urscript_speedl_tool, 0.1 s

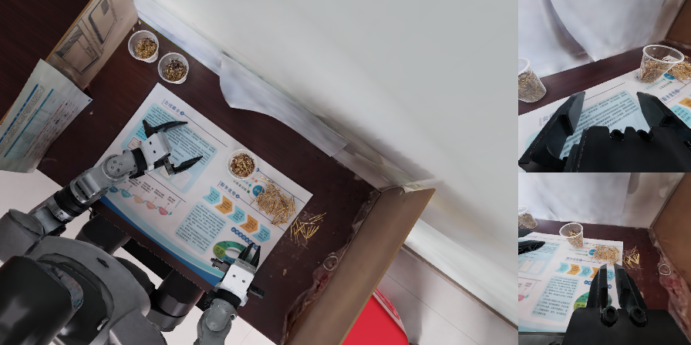R -22 1081 -71, 41 50 76, 88 -1 -47, 10. L -160 1145 156, 85 38 37, 40 1 -92, 75. Camera 1187, -1 100 8, 100 1 0

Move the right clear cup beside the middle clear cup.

speedl(in_tool([0.000, 0.000, 0.000, 0.00, 0.00, 0.00]), a=5) # right
rq_move(221) # right
speedl(in_tool([0.010, 0.056, 0.020, -0.24, -0.05, 0.10]), a=5) # left
rq_move(17) # left
